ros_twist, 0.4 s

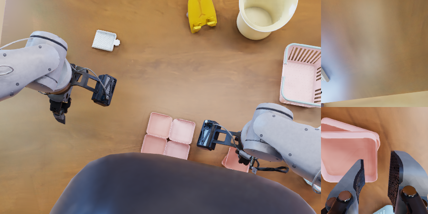R 347 -163 32, 0 0 -100, 100 -8 0, 24. L 361 293 83, 0 1 -100, -100 0 0, 120. Camera 171 13 1010, 23 6 -97, 24 -97 0

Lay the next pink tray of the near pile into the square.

right_twist: {linear: {x: 0.001, y: 0.003, z: 0.000}, angular: {x: 0.01, y: 0.00, z: 0.00}}
right_gripper: {position: 0.000}
left_twist: {linear: {x: 0.000, y: 0.000, z: 0.000}, angular: {x: 0.00, y: 0.00, z: 0.00}}
left_gripper: {position: 0.120}
